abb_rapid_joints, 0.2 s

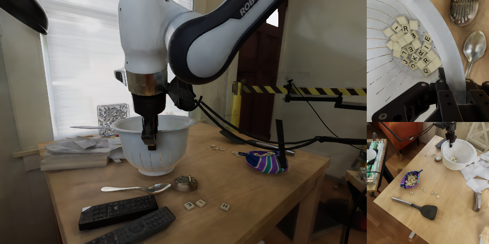R joints 10 38 -4 -94 -28 133 8, 709 16 134, 12 -36 -92, -29 88 -38, 14. Camera 494 469 319, 26 -94 -24, -96 -28 2
MoveAbsJ [10.3,38.0,-4.1,-93.5,-27.8,133.0,8.3], vmax, fine, tool0;
g_MoveTo 14.1;

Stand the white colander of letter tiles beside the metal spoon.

MoveAbsJ [11.2,39.5,-4.8,-92.5,-28.5,132.6,10.7], vmax, fine, tool0;
g_MoveTo 0.0;
